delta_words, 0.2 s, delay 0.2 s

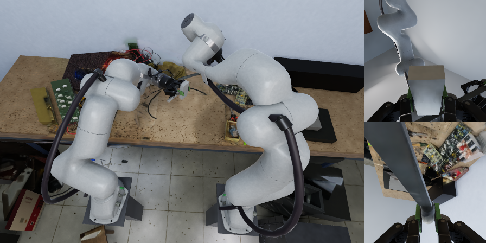R 239 735 739, 61 79 11, -26 6 96, 23. L 35 823 646, 71 -31 -64, 68 4 73, 42. Camera 1109, 2 87 49, 100 -2 0

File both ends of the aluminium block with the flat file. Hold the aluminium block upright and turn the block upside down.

R right 18 down 3 near 9 cw 3 close 22 L right 0 tipaway 19 ccw 8 tipright 17 close 40
